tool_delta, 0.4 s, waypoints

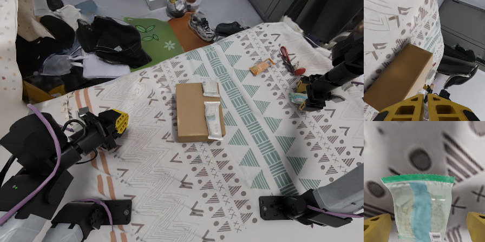R 478 534 255, -1 100 -5, -14 -5 -99, 70. L -162 400 134, 55 45 70, -2 -84 55, 3. Camera 551, 1 96 29, 100 -1 0

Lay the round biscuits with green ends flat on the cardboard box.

R503495503503500501491 L500500500500499500501
